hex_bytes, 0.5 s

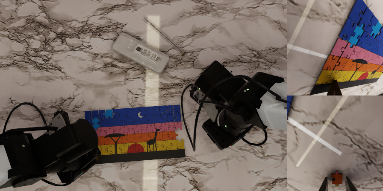R 187 845 195, -5 100 -3, 80 6 59, 25. L -88 843 148, 44 88 20, 72 -47 51, 0. Camera 859, 2 95 32, 100 -2 0

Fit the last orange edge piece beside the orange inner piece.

7F57FA7E38058057FBCE77FC7FE7FF800800800FFF
